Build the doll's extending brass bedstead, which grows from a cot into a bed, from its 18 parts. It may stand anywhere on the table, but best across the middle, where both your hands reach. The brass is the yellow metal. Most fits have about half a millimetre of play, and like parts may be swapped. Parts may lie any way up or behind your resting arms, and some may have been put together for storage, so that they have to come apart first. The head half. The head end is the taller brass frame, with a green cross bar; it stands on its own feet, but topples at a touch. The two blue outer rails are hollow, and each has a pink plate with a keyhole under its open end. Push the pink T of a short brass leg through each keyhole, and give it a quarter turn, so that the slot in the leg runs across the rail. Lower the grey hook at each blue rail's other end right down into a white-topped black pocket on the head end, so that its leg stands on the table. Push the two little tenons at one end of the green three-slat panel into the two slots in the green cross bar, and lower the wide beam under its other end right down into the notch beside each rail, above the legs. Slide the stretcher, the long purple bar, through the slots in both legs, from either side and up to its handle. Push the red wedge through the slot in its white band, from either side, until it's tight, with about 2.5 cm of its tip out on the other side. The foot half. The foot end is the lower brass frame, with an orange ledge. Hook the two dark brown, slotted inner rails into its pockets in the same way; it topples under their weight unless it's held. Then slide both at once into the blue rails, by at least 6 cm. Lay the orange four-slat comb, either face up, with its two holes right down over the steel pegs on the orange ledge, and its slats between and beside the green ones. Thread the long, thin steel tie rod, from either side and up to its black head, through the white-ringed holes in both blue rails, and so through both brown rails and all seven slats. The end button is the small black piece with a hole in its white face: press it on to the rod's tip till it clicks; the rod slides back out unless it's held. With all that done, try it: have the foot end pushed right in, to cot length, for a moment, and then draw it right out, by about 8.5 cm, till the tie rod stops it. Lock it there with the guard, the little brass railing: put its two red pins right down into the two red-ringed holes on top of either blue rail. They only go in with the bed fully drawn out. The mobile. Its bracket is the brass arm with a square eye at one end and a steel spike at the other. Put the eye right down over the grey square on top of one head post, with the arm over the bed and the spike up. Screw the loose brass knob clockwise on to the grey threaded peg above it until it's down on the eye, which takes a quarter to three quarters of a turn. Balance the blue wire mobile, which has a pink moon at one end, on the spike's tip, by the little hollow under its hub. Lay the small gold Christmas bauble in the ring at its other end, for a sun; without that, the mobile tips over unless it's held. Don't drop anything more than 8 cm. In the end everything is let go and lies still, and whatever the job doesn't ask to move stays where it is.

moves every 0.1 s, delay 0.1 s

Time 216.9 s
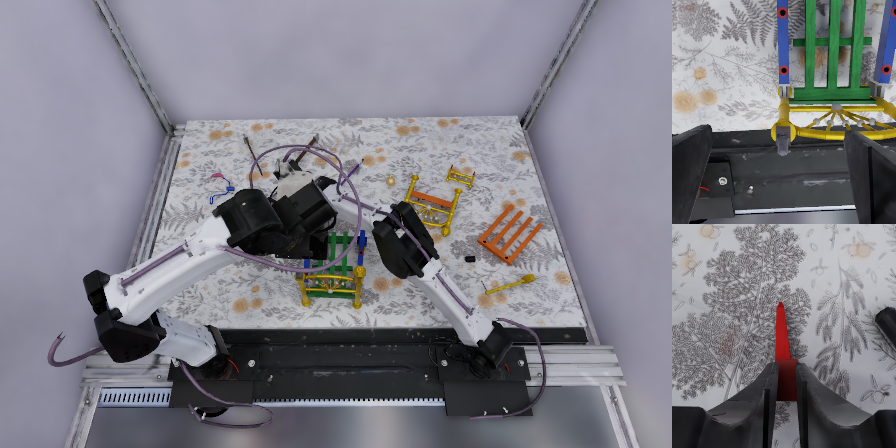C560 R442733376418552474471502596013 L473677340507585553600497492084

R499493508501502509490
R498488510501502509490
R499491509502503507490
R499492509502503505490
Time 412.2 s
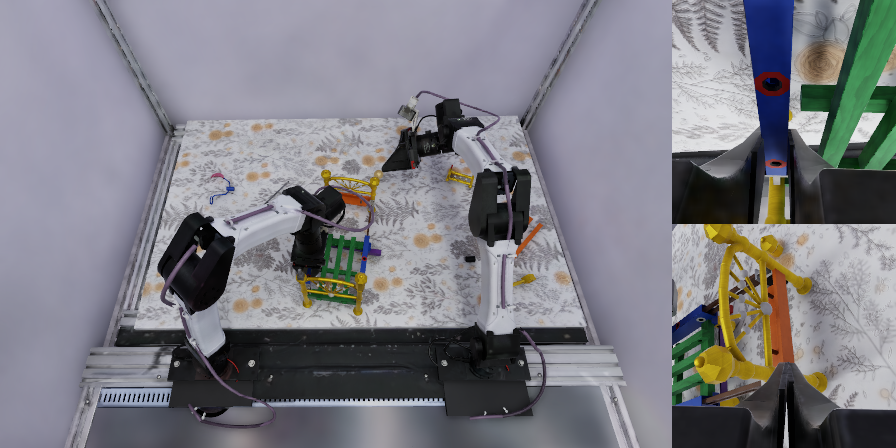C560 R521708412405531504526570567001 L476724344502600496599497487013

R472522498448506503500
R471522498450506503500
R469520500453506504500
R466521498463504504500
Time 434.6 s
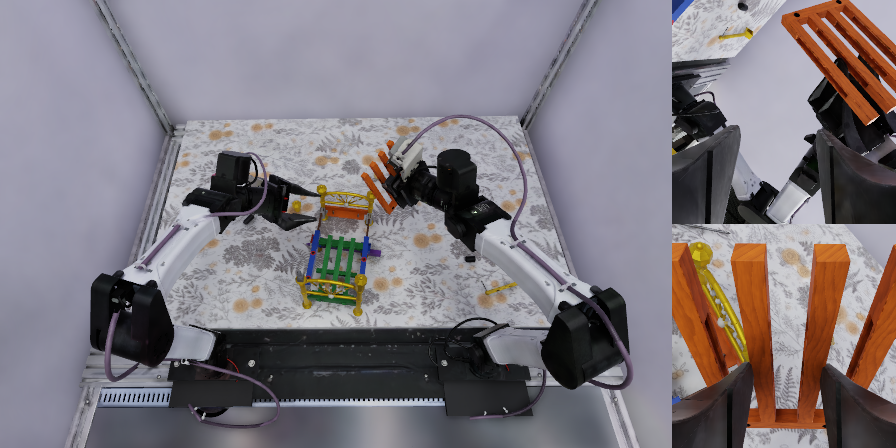C560 R518678380428526564555464576042 L481681367581550531516430570049

R442455446550462508490
R445461444549463509490
R445477452539468508490
R443491461530473506490
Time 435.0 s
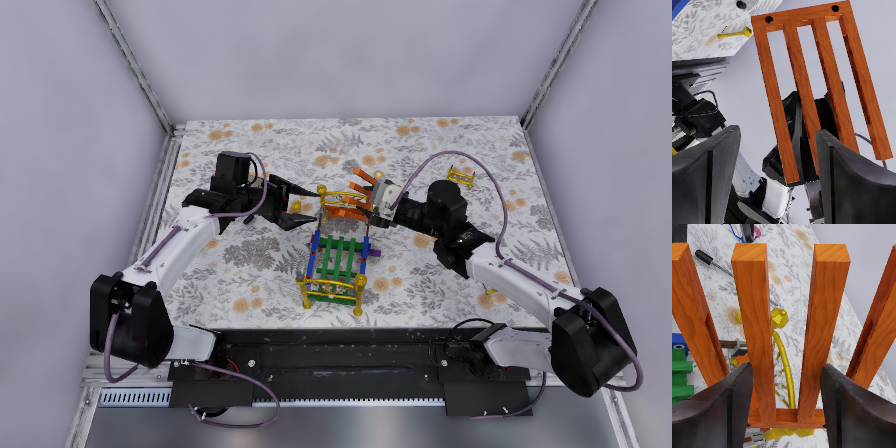C560 R502679367408507540528441576042 L481681367581550531516430569049

R454493475520482505490
R468492482514488505490
R485479489512494507490
R492470493511496508490
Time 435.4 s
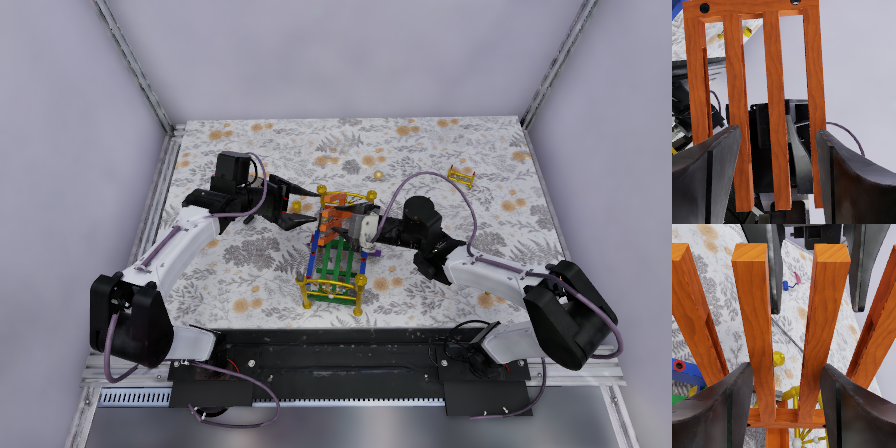C560 R490685362403506525515434574042 L481681367581550531516430569049

R495472494510498507490
R497476495508498507490
R496476495508498506490
R497476495507498506490
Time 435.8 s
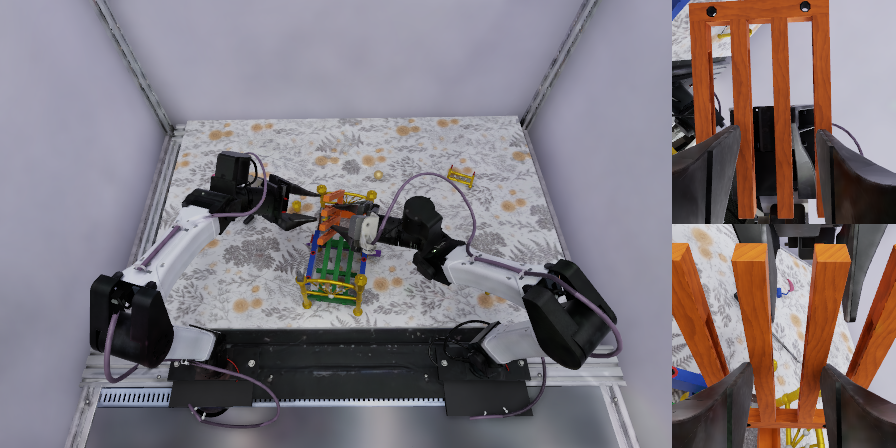C560 R490683362403504525516432572042 L481681367581550531516430569049

R497479495506498506490
R498482495505498505490
R498485496504499504490
R500490497502500502490
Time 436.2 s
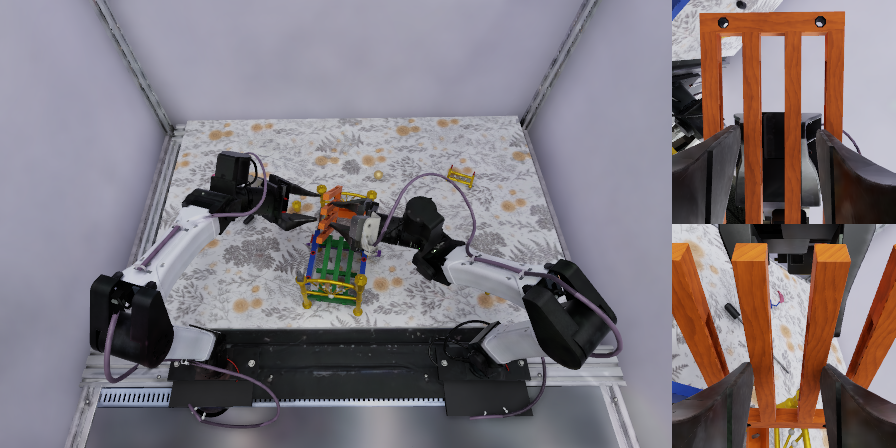C560 R489679361403499523517430569042 L481681367581550531516430569049

R501493498
R501497500
hold
R500504502
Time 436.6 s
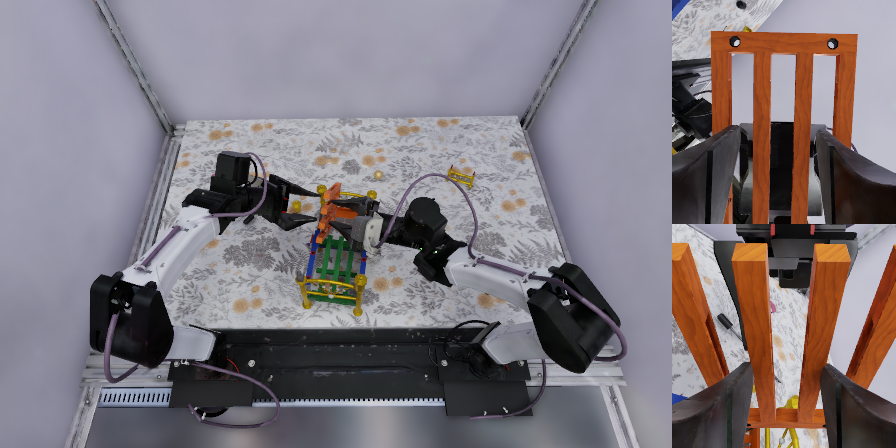C560 R489677360403497523518429568042 L481681367581550531516430569049

R500504501
R500504501
R500504501
R500504501
R499503501
R499502501
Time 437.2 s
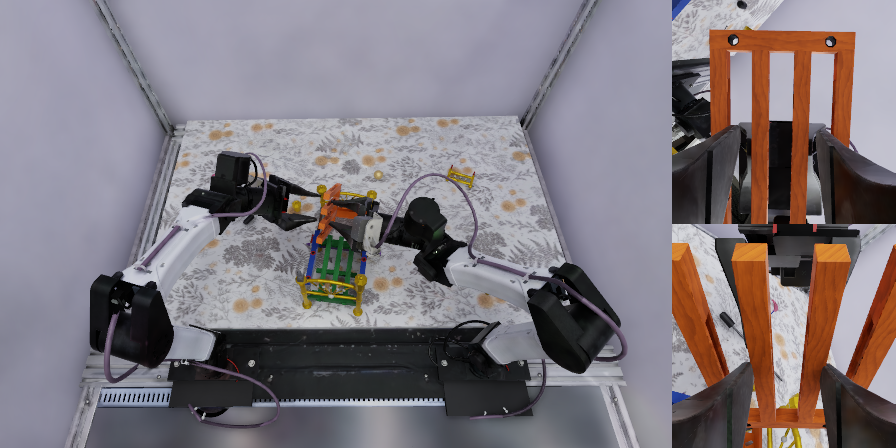C560 R489678360403498523517429568042 L481681366581550531516430570049

hold
hold
hold
hold
L504499505501498499500
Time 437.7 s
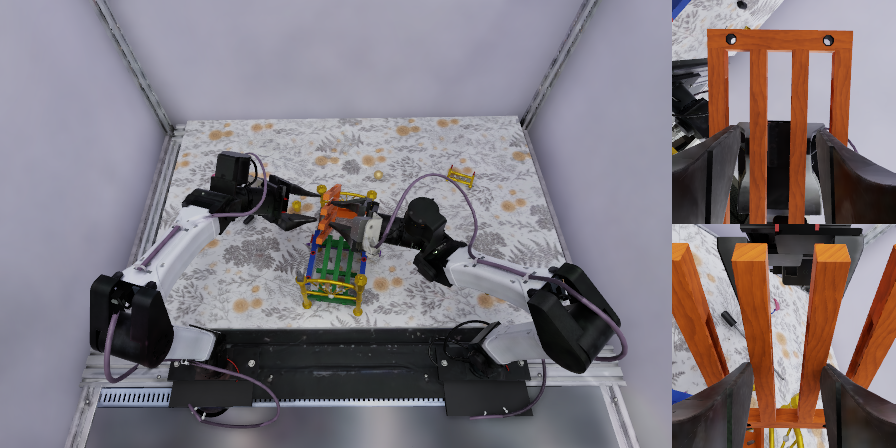C560 R489678360403499523517429569042 L481681366581550531516430570049

L507499510503497498500
L514504511502497498500
L519507510502498498500
L522510508
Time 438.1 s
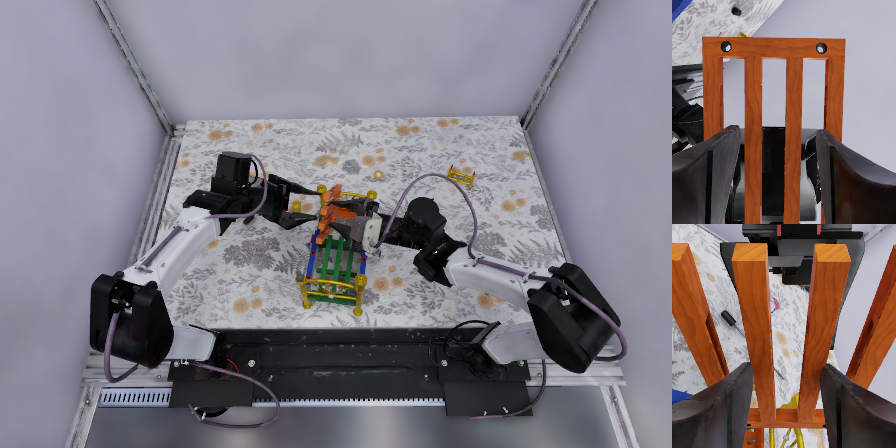C560 R489678360403499523517430569042 L482682368580550534514430570049

L518509507
R500498500 L514507508
R500498500 L512505508502500499500
R500498500 L513505507
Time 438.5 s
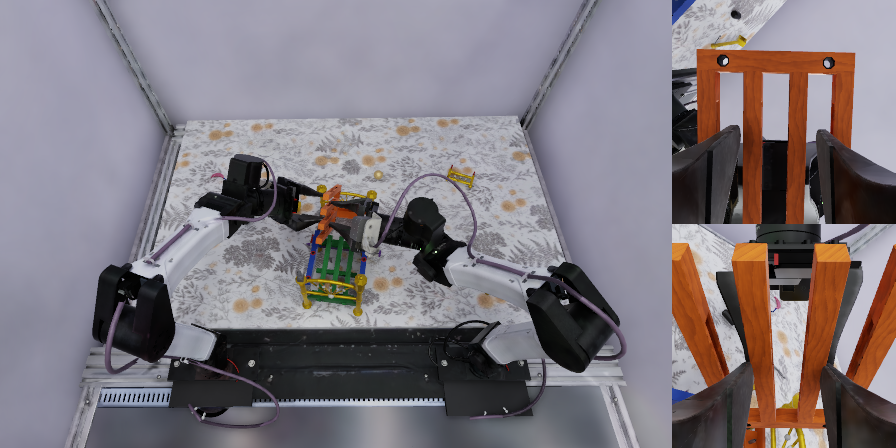C560 R489679360403499523517430569042 L486684369580550534513430571049

R500498500 L513507506
R500498500 L511505505
R500498500 L511505504501501499500
R500498500 L511506502501502500500
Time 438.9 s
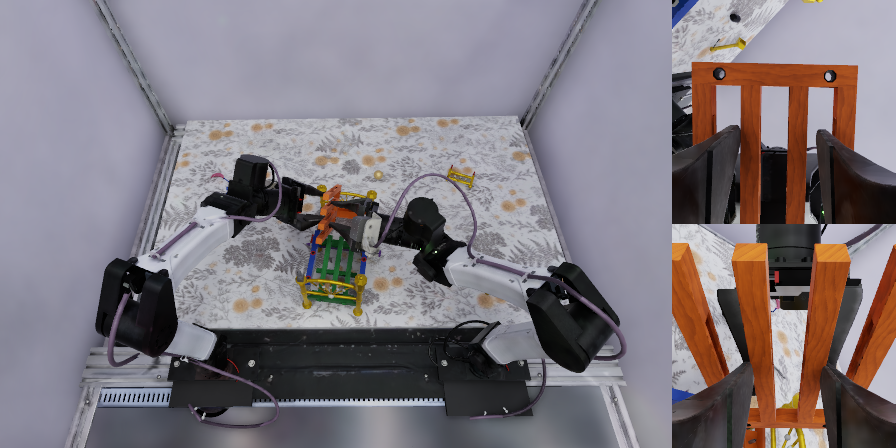C560 R489679360403499523517430569042 L488686370580550533514431571049

R500498500 L510506502
R500498500 L508504502
R500498500 L506501503
L506500503
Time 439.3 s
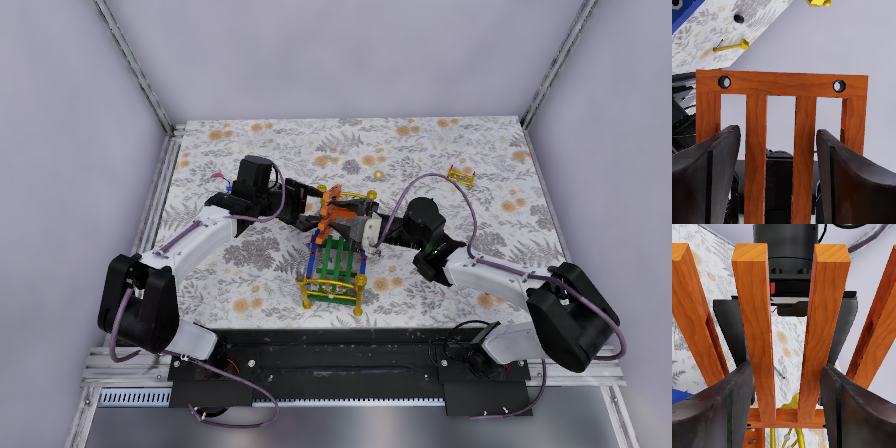C560 R489678360403499523517430569042 L489688370580551532515432572049

L506500503
L506500503
L505499502
L503499502
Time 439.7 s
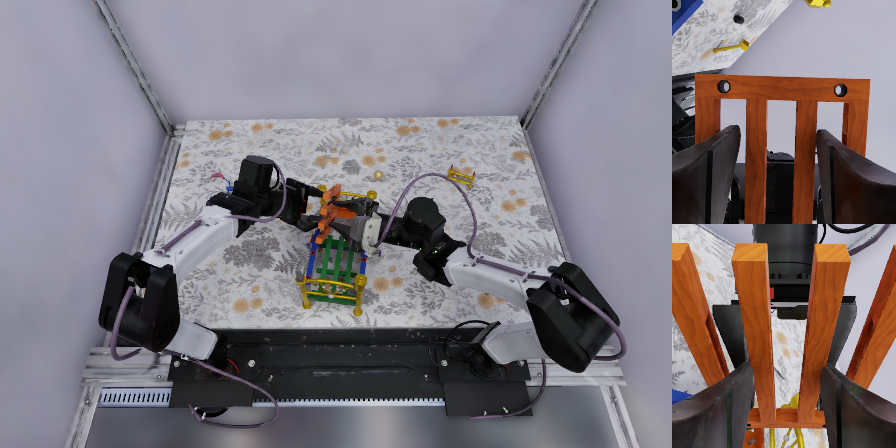C560 R489678360403499523517430569042 L490688370580551532515431571049

L501498501
L500498501
hold
hold
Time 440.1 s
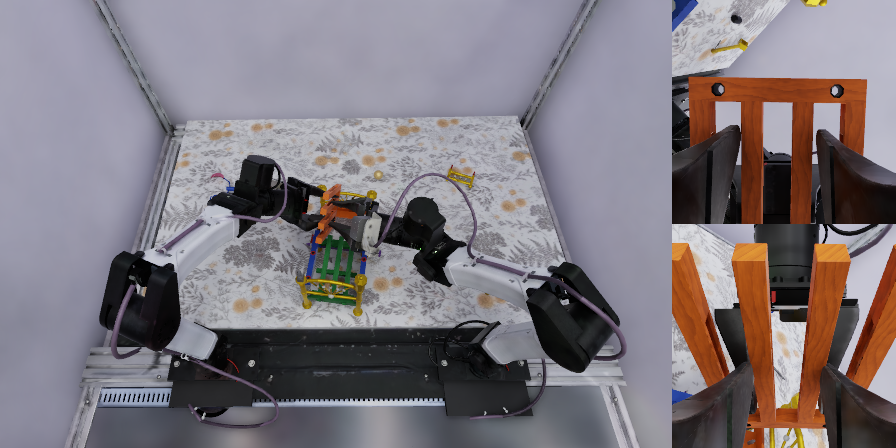C560 R489678360403499523517430569042 L490688370580550533515430570049

L500500500499500500460
L500500500499500500460
L500499500499500500460
L500500500499500500460
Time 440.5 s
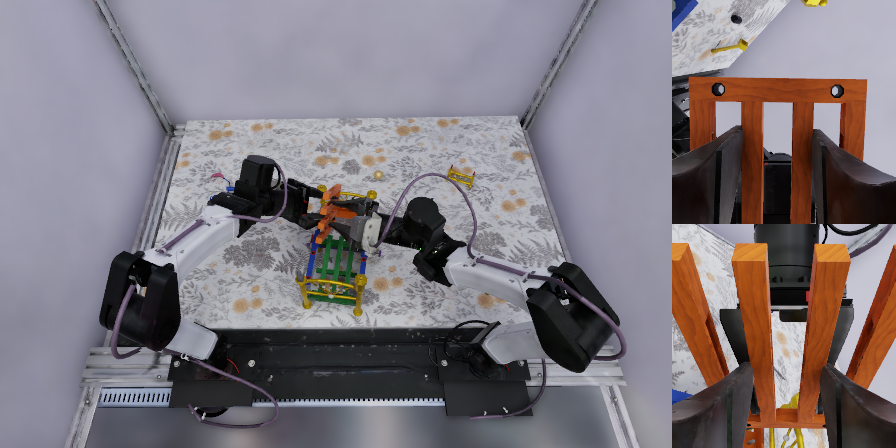C560 R489678360403499523517430569042 L490688370580550533515430570042

L500499500499500500460
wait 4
R500499500501499501514
R500499500501499501512
R500499500501499501511
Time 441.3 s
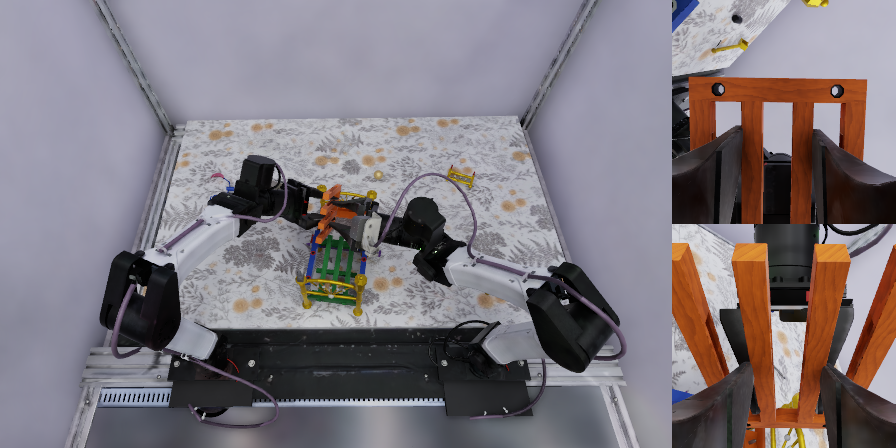C560 R489678361403498524518430569052 L490688370580551532515431571042

L500497500
R500503500 L501495501
R500503500 L501495501
R500504500 L501496501
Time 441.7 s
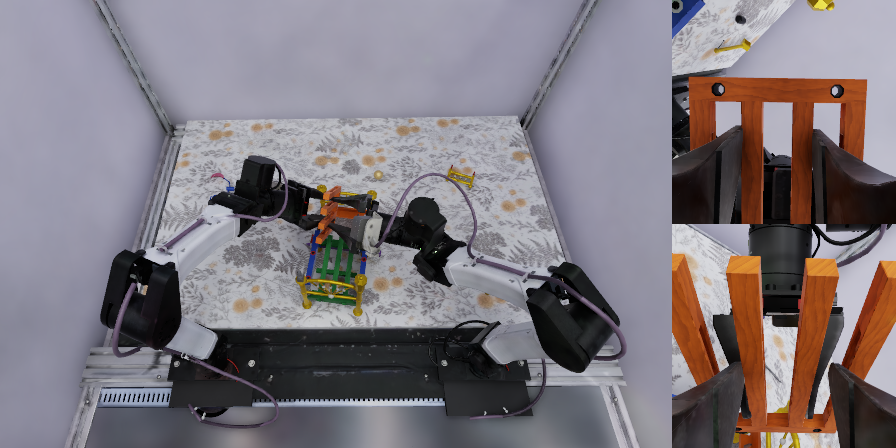C560 R489677360403497523518429568053 L490689370580551531515432572042

R500505500 L500496501
R500505500 L500497501
R500506500 L500497500
R500505500 L501497500
